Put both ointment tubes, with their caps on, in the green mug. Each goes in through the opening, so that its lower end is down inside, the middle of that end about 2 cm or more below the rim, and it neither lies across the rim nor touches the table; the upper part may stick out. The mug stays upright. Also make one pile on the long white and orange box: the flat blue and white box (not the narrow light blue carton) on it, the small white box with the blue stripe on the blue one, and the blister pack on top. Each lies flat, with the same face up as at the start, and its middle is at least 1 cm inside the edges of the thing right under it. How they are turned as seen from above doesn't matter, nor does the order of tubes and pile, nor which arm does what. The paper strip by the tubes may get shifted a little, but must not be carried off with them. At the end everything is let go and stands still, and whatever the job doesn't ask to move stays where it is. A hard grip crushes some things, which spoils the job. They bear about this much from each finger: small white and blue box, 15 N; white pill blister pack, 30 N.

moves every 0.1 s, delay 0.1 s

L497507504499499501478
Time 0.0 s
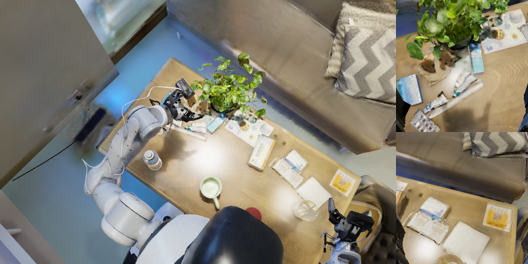C575 R630755256531526592595497469121e559784159 L491753348564557551563499422120e405762270

L493515507498498502478
L489525511497498504485e487490499
L486531513496497505500e485487501
L484534514495496506500
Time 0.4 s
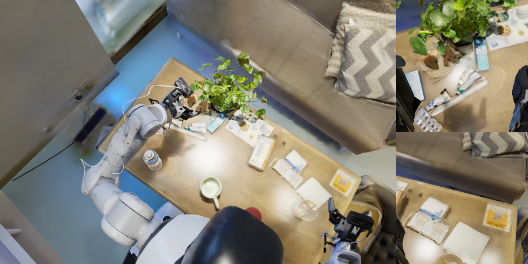C575 R630755256531526592595497469121e559784159 L488759352561560552565500424099e403760270

L485534514495497506500
L485533514495497505500
L485532514495497505500
L486531515495497505500e496492506
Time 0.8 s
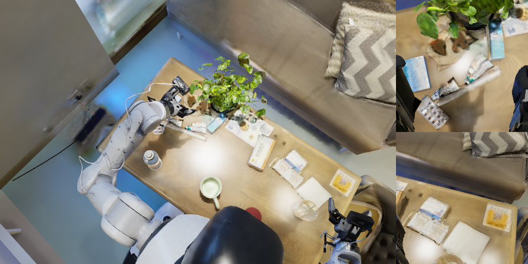C575 R630755256531526592595497469121e559784159 L482772357554568550568500427099e401758270

L486531515495496505500e497492507
L485532515495496505500
L485532515495497505500
L485530515496497505500
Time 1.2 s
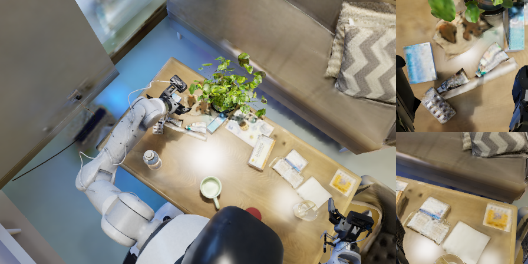C575 R630755256531526592595497469121e559784159 L476787364546576547572500430099e401756273

L486530515496497504500
L486531514495497504500
L486531515495496505500
L487531515495496504500
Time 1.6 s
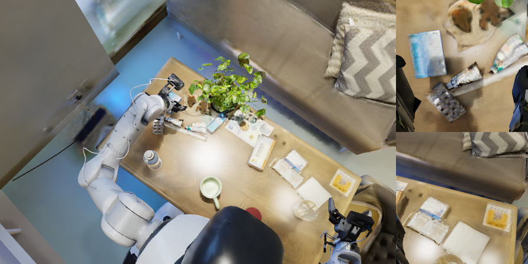C575 R630755256531526592595497469121e559784159 L470797369539581544575500434099e403756276

L487530515495497504500
L486531515495497504500
L487530515495497504500
L487531514495496504500
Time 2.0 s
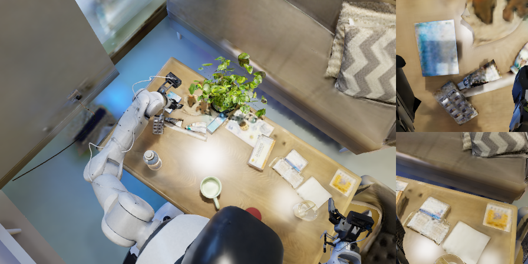C575 R630755256531526592595497469121e559784159 L464810375532586540578500437099e408756280

L487530515495496504500
L493518509496498502500
L494515508497498501500
L493517509497498502500
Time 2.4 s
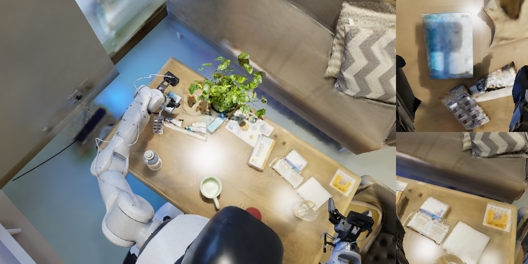C575 R630755256531526592595497469121e559784159 L460819379527589536580500440099e413757284

L492520508497498502500
L497511505
L498509503499499501500
L499510503
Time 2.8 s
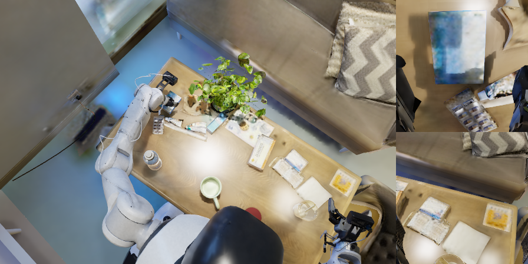C575 R630755256531526592595497469121e559784159 L457825382524591534581500442099e417757287

L499511503
L498509502499500500500
L499507501
L499506502499500501500
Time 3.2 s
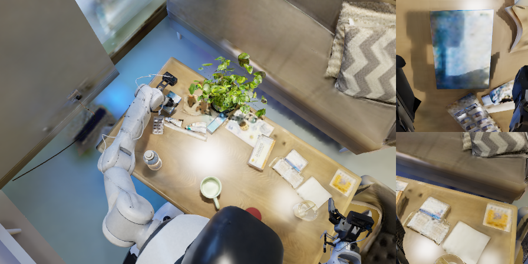C575 R630755256531526592595497469121e559784159 L457829383523591533582500442099e419757288

L500506502
L500505502
L500505501
L500504500
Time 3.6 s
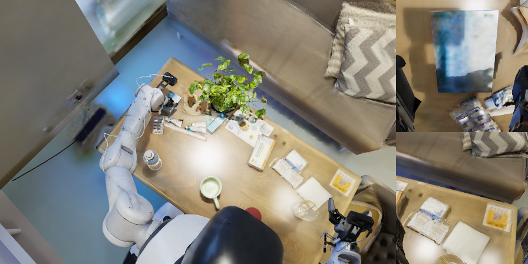C575 R630755256531526592595497469121e559784159 L456831383522592533582500442099e420756289

hold
hold
hold
L501509500
L502517500
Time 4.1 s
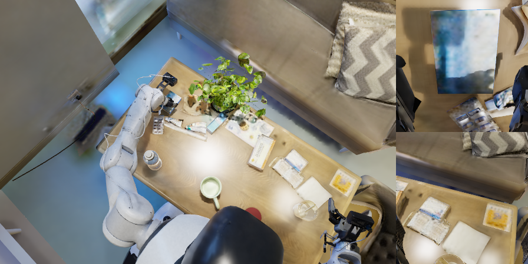C575 R630755256531526592595497469121e559784159 L456832383523592533582501442099e421757289

L501514499
L501511499
L501511500
L502512499
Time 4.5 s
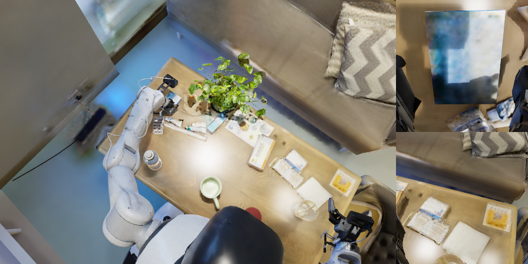C575 R630755256531526592595497469121e559784159 L456838383523592533582501442099e424757290

L501509499
L501507500
L501507500499500500500
L501506500
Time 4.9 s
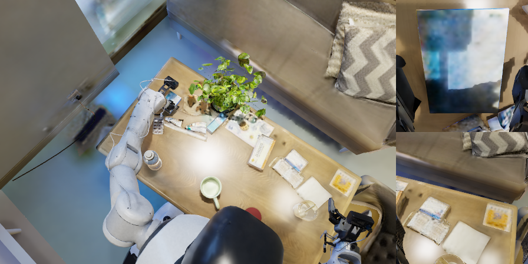C575 R630755256531526592595497469121e559784159 L457841383523592532582500442099e426758290

L501506500
L500506500
L500504499
hold
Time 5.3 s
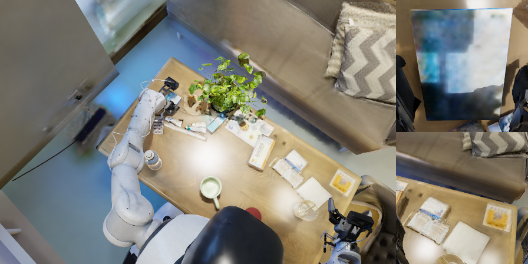C575 R630755256531526592595497469121e559784159 L457844383523592532582500442099e427757291

hold
hold
hold
L501500500500500500464
L500500500500500500464
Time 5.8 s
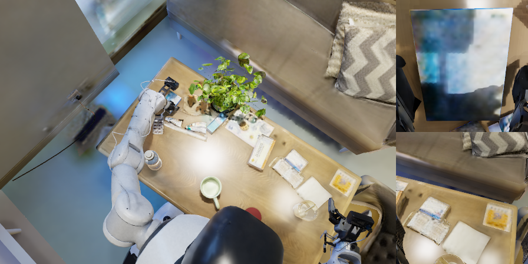C575 R630755256531526592595497469121e559784159 L457844383523592532582500442094e427757291

L500500500500500500475
L500500500500500500488
L500500500500500500488
L500500500500500500488
L500491500
L500482500
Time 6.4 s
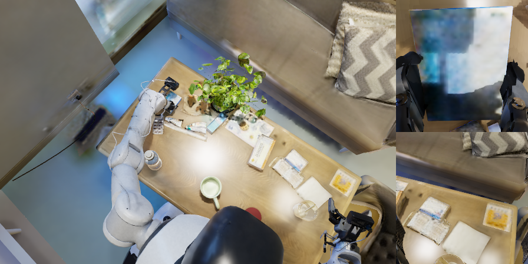C575 R630755256531526592595497469121e559784159 L457843383523592532581500442075e427757291

L499469502
L499463502
L500475502
L500491501
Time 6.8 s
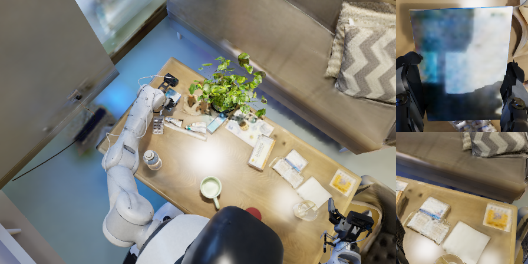C575 R630755256531526592595497469121e559784159 L457833383523592532582500442075e422757289

hold
hold
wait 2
L500494493500501500490
L500490486500503500490
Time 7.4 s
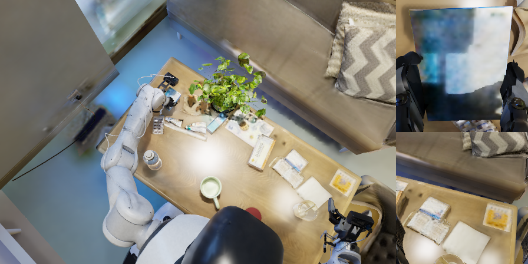C575 R630755256531526592595497469121e559784159 L457831382523592532581500442075e419757288

L499485478500506500490
L499482472500507501490
L501481470500508501490
L505482469500508500490
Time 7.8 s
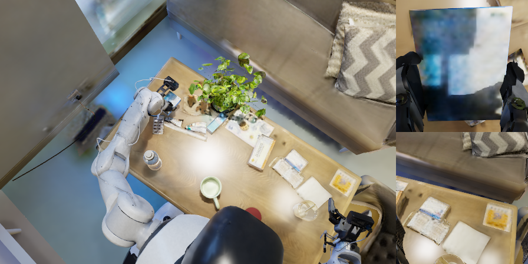C575 R630755256531526592595497469121e559784159 L458824372525592529576500435075e411757282

L508483469501507500490
L510484469501507500490
L515486470500508500490
L518488472500507501490
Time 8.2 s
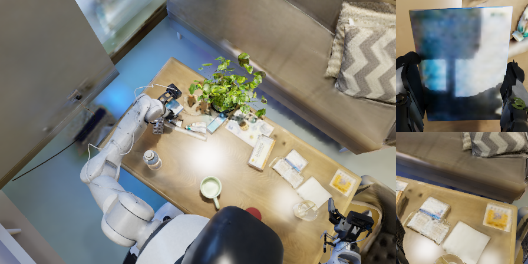C575 R630755256531526592595497469121e559784159 L462818361528592527570500428075e404756277

L522490473500507500490
L525491474500507500490e493495499
L527493476500506500490e496495502
L529495478500506500490
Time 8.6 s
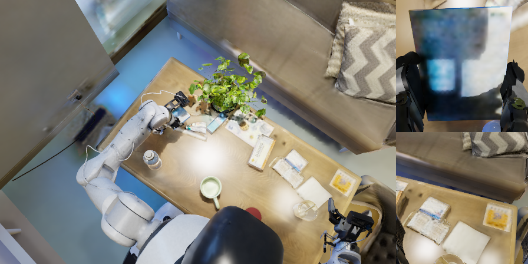C575 R630755256531526592595497469121e559784159 L470814351530592524563500423075e402755275

L531496480500506500490
L533496481501505500490
L534497482501505500490e509501509
L535498483500505500490e510500511
